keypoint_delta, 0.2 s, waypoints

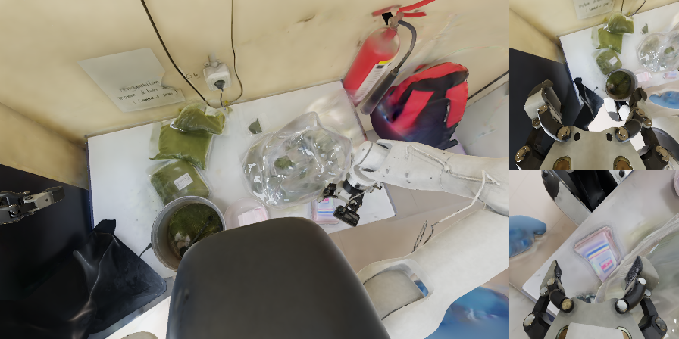R 272 871 109, -27 84 -46, -87 -2 49, 120. L -402 435 86, 1 83 56, 100 -1 0, 120. Camera 951, 0 96 27, 100 0 0

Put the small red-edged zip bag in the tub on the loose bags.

R489521507528497507506492458
